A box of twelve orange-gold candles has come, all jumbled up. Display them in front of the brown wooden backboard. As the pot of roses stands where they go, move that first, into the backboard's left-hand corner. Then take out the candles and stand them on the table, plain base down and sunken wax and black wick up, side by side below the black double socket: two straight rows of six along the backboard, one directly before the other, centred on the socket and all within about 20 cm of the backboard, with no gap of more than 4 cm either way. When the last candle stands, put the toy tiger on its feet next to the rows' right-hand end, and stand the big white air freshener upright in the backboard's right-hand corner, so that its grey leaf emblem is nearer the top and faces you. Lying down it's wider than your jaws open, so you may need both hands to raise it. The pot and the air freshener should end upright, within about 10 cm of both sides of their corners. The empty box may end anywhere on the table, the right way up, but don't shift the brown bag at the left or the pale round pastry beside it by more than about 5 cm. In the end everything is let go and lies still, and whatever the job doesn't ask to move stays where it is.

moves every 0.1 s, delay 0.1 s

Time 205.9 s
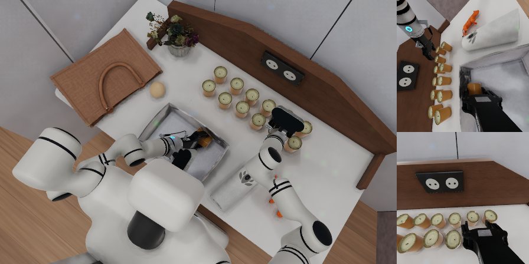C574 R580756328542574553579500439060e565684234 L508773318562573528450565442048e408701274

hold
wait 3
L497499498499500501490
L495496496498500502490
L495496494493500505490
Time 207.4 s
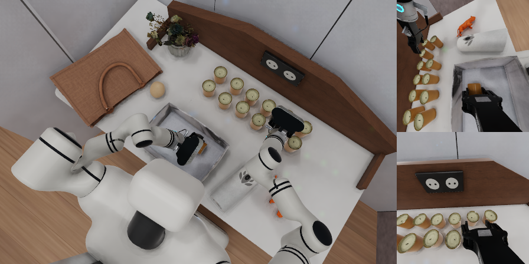C574 R580756328542574553579500439060e565684234 L502773312543590505441533426048e415702293

L501499501494501505490
L501500501497500503514
L501499500500500501513
L501499499500500500509
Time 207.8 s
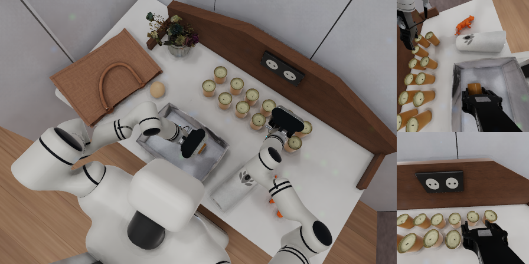C574 R580756328542574553579500439060e565684234 L502773313539592501439526425054e419701301

L502499499e499498504
L502499499e499498504
hold
hold
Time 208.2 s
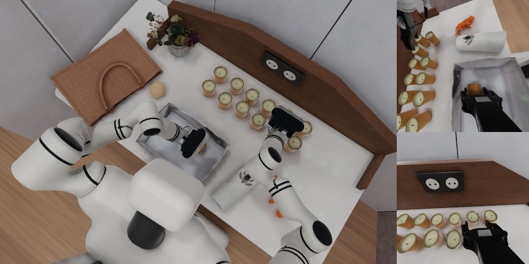C574 R580756328542574553579500439060e565684234 L502773313538592500439526425059e419701301

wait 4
L503504498
L506508497
L506510497
L505509498e502498508
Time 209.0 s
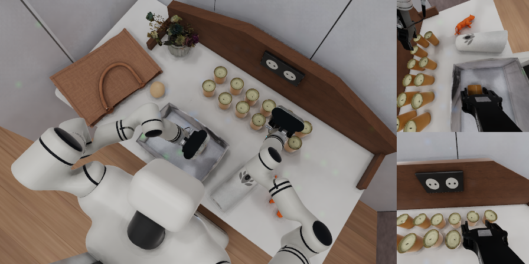C574 R580756328542574553579500439060e565684234 L504775312539592500439526425059e420701301

L503505499500501500478e500497508
L500502502501502500478
L500501502501500500485
L499501501500500500490
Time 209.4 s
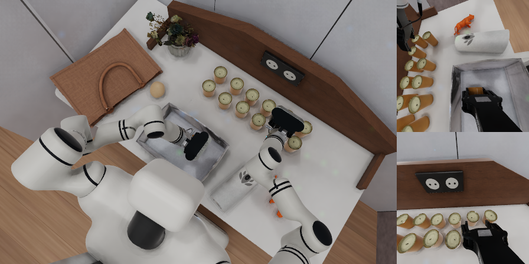C574 R580756328542574553579500439060e565684234 L505776311539592500438526426048e420701303

L499501501500500500490
L499501501500500500489
hold
hold
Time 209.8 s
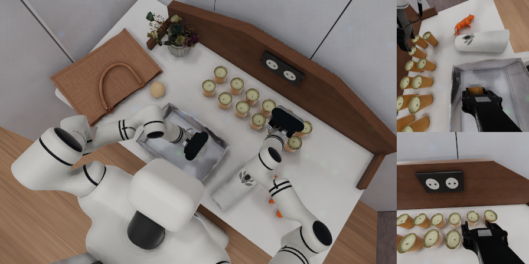C574 R580756328542574553579500439060e565684234 L505776311539592500438526426048e421701303

L499490501500499501490
L499479501499498501490
L503476501496492500490
L503481500493486501490
L504484498492484501490e508499507
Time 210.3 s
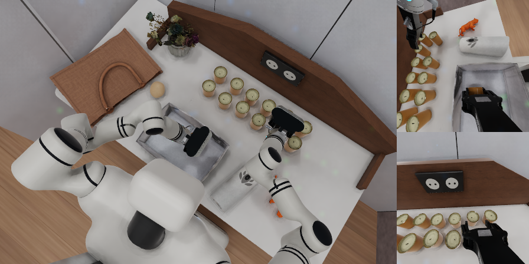C574 R580756328542574553579500439060e565684234 L504769312537593499448520417048e422701304

L506484497492484500490e509498509
L506485500493485501490
L506486501492484502490
L510486499492484501490
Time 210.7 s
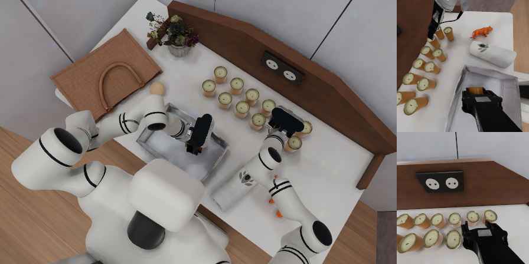C574 R580756328542574553579500439060e565684234 L506763312535594497470508405048e427700307

L510486499492484501490e513496511
L511487499492484501490e513494514
L511487503493485501490
L512487504492484501490
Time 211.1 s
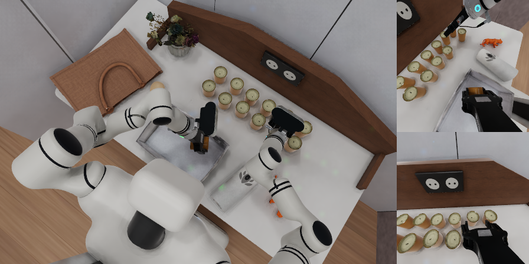C574 R580756328542574553579500439060e565684234 L510758312534594495494497400048e433699309

L513487502492484501490
R497494499505496496500 L514487502492484502490e516491514
R494488497510491491500 L515487503492484502490e515489518
R492488493511490490500 L515487508493485501490
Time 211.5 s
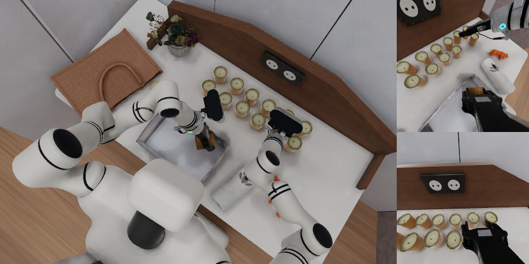C574 R578753328543567561583499444060e565686230 L515753313533594491520484403048e440697312

R493489492511491490500 L516487508492484501490
R491489493511491490500 L517486507492484501490
R490490493511491490500 L518485507492484501490e516487514
R489491492511491489500 L518486508492484501490e515484516
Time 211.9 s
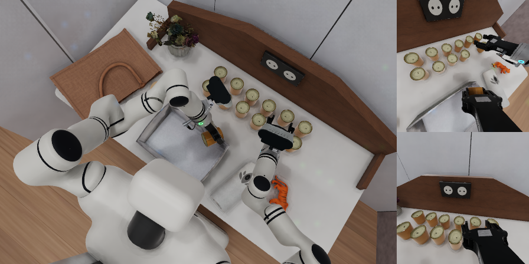C574 R575749327543551575588494454060e564691219 L521748316533594489541475412048e446694315

R487492491511491489500 L518485512493485501490
R485492491511491490500 L519484512493484501490
R484492490511491490500 L519484512493483501490
R483492488511491489500 L520485512493484501490
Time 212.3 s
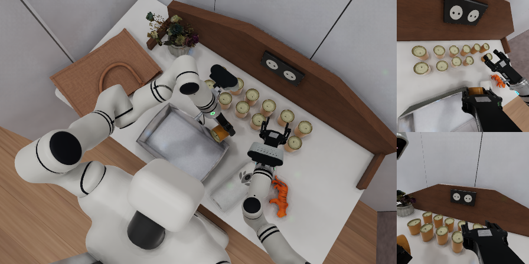C574 R570744324538530587592487464060e560695209 L528743320535593487561467428048e453689319

R481491488511491489500 L520485512492484501490e516481511
R481489487512492489500 L520484513492484501490e515479512
R480487487512492488500 L520483516493484501490
R477487487512492488500 L521483514493483501490
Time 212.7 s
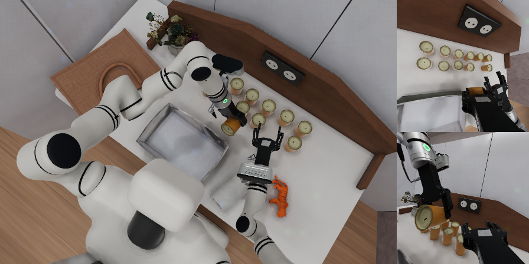C574 R562739319530509595594478473060e558697206 L536737325536592485577462450048e459682323

R476486487513492489500 L521483513493483501490
R475487488512493490500 L519485511493485500490
R478488490510494492500 L516487510494488500490
R481490492508495494500 L512490507495490500490
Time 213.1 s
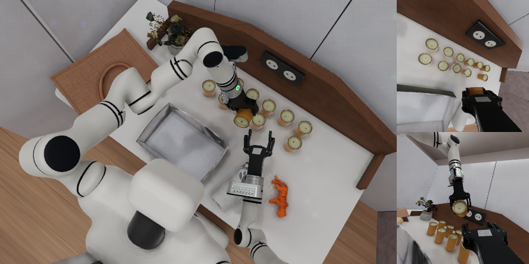C574 R552734314519489598592467479060e553699208 L543731330538591484587459473048e466675324

R489495496504497496500 L508493504498494500490
R490496498503498497500 L503498501
R489495498504498497500
R488495499505498497500
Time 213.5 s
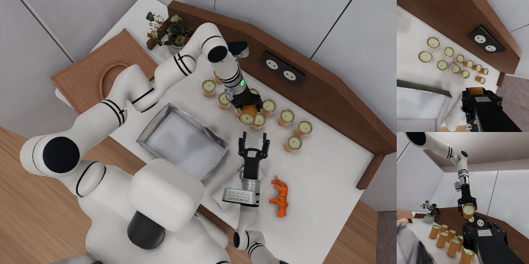C574 R548731312514482597591462480060e550700209 L546729331539591484589459481048e468672324

R490496499504498498500
R491496500503498498500
R491496499503498498500
R491496499503498498500
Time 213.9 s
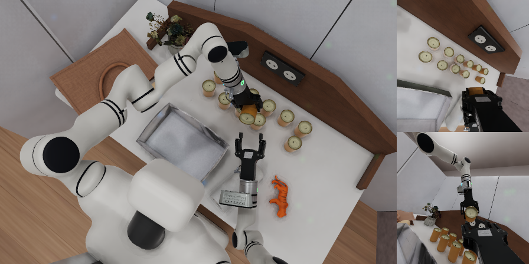C574 R544730311510476597589460481060e547702212 L546729331539591484589459481048e468672324

R492496500503498498500
R495497500
R496499501
R497500501
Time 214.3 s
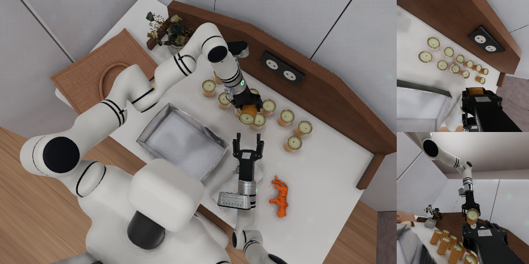C574 R542729311508474596589458481060e545702213 L546729331539591484589459481048e468672324

R498500501
hold
R498499500
R498499500
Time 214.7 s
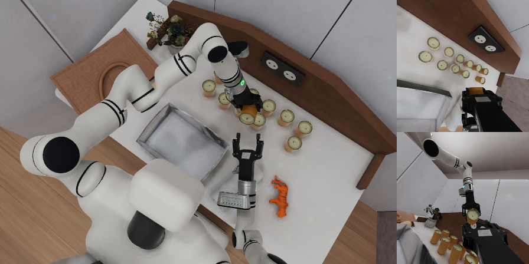C574 R542729311508474596589459481060e545702213 L546729331539591484589458481048e468672324

hold
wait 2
R500495509499499500500
R500491518498499501500
R502490522
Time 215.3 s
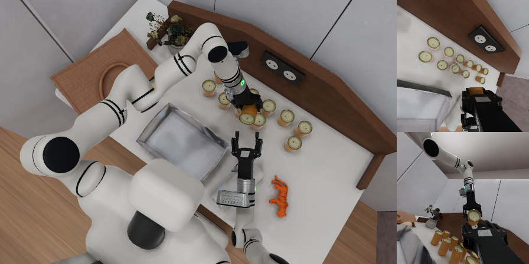C574 R542727314508475597589459482060e547702214 L546729331539591484589458481048e468672324

R501492522
R501493521
R499494519
R499495518
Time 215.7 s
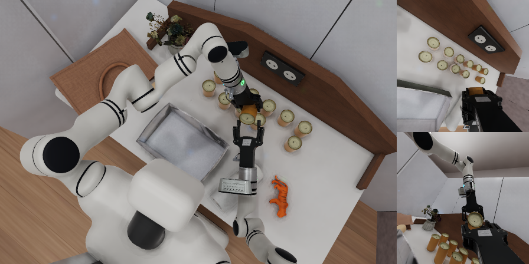C574 R543725322508475597590459482060e550700218 L546729331539591484589458481048e468672324

R499495517
R499496511500499500477
R499498504500499500477
R500500501500500501485
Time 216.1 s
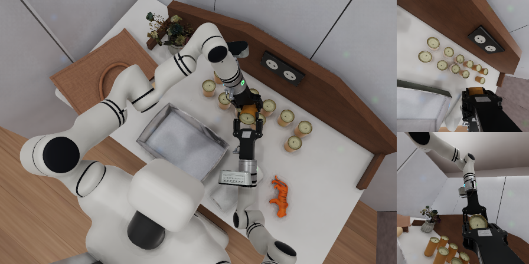C574 R543724326507476597590459483052e550700221 L546729331539591484589458481048e468672324

R500500500500500501487
R500500500500500500487
R500499500500500500487
R500499500
hold
R500500501 L500500500500500500514
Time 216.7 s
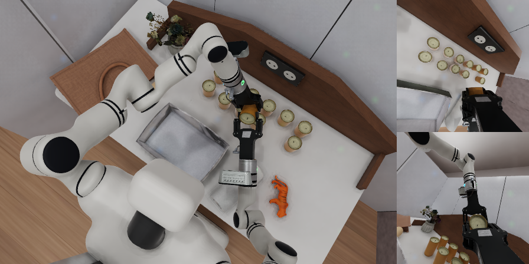C574 R543724326507476597590459483051e550699220 L546729332539591484589458481048e468672324

R500500501 L500500500500500500514
R500499500 L499500500500500500511
hold
hold
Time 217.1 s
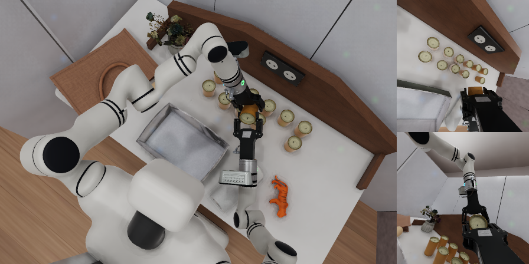C574 R543724327507476597590459483051e550699221 L546729331539591484589458481061e468672324

hold
hold
L495488502
L490476504
R500503489499501502490 L489472507501503500500
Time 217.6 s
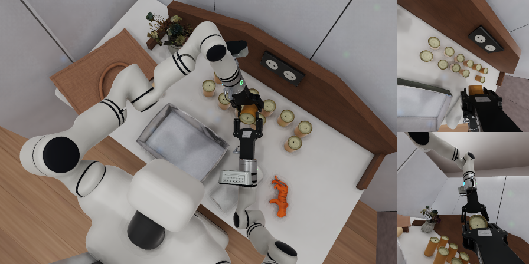C574 R543724326507476597590459483051e551699219 L544725331539591483589459481061e467671325

R500506478497501503490 L490475507502506500500
R505512475492502508490 L489483505505511499500
R511515477487504512490 L487489504506516499500
R517517483485505512490 L482496502506517500500
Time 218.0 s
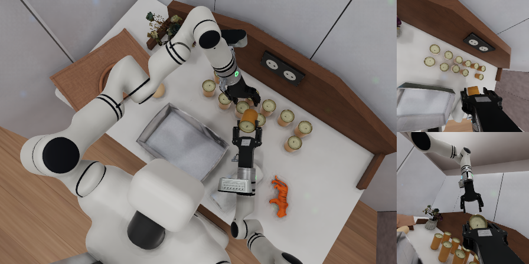C574 R543727318512486598593467484051e555698211 L539718333537591482584459464061e466668328

R520518489485506512490 L479500502506516500500
R525519496485508511490 L475505500506517500500
R523520500486507511490 L473508500506517500500
R524521503486508511490 L470511500506518500500
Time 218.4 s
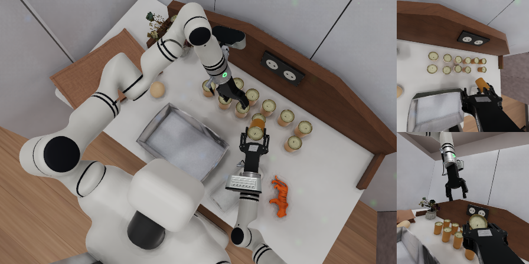C574 R552735316522510597596479480051e560695203 L530719333533593481571463440061e460670331

R524522505486508510490 L469512500506518499500
R523521507487508511490 L467514500506517500500
R522521508487509510490 L465515500507516500500e469509505
R511511506493505506490 L478509501504509500500e477503505
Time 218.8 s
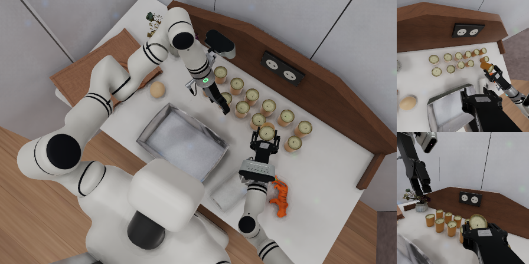C574 R564745317532532589595487470051e563693204 L517724332529594481551469420061e451674332

R507510507493505507490 L478509502504509500500
R513516509489507509490 L473512501505515499500
R510509509494505507490 L477511500503510500500
R507509509494505506490 L477510501504509500500
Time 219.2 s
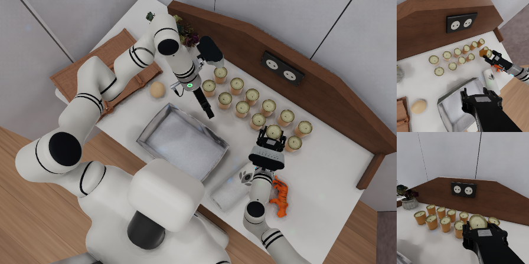C574 R568749320535545582593493464051e565691209 L508728332526595482538473412061e442676333

R513516507490508508490 L472512500506514499500
R508508508493506506490 L477510500504509500500e476501501
R505508508493506506490 L476510500503510500500e475499501
R507514507490508508490 L471511502505515499500
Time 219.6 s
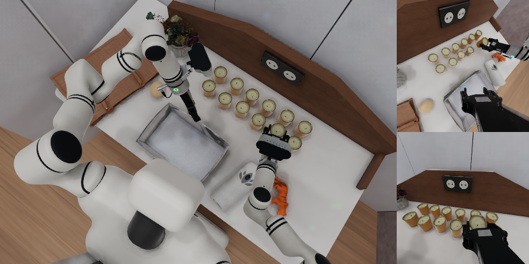C574 R573755320538557573590496456051e566689216 L500732332525595483523477405061e434678333

R505508507494506505490 L476510502504509501500
R501507507494506506490 L477509501504509500500
R502513504490509509490 L471511501506515499500
R501506506494506505490 L477509501504509500500
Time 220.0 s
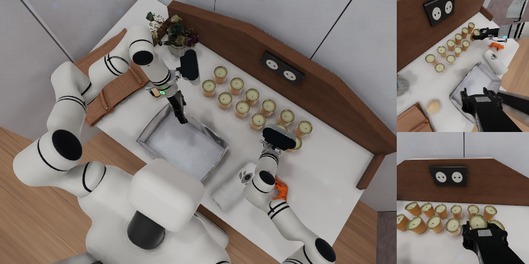C574 R576760321539569560584499446051e567687225 L490736332523596485504484401061e425679332

R497509506497503503490 L478508500504509500500
R497517502497503503490 L475509501505514499500
R498512502498502502490 L479507501503509501500
R495504503 L483506501503508500500
